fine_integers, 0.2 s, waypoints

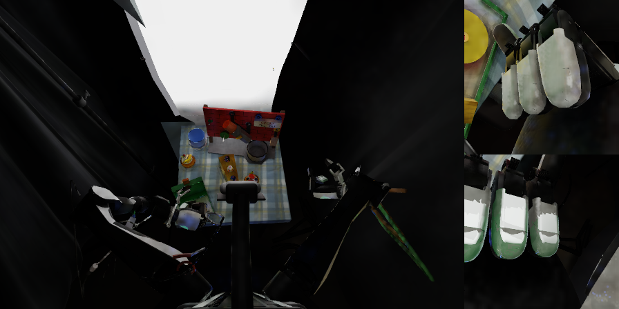R 410 -337 145, 93 -5 -37, 22 -72 66, 60, tips 47 121 71, 59 41 84, 27 85 -5, 45 78 -12, 57 81 -32. L 263 155 25, 29 -18 -94, -53 -85 0, 57, tips 35 -115 75, 39 -35 83, 18 -76 6, 34 -76 -8, 48 -75 -21. Camera -30 3 1076, 47 2 -88, 1 -100 -1
41040,-33685,14505,21230,8194,14072,5988,4738,12085,7077,5877,4085,8417,2711,8493,-454,4508,7816,-1207,5668,8052,-3170,26335,15526,2489,28907,-8253,4998,5736,3495,-11494,7487,3944,-3459,8313,1844,-7605,554,3362,-7556,-786,4845,-7530,-2113

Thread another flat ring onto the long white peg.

41038,-33671,14520,21261,8210,14052,6267,4759,11955,7073,5879,4101,8413,2713,8494,-451,4508,7816,-1207,5668,8052,-3170,26514,15460,2338,28949,-8275,4989,0,3637,-10629,7382,4000,-4247,8129,1841,-7604,550,3363,-7556,-785,4848,-7531,-2109
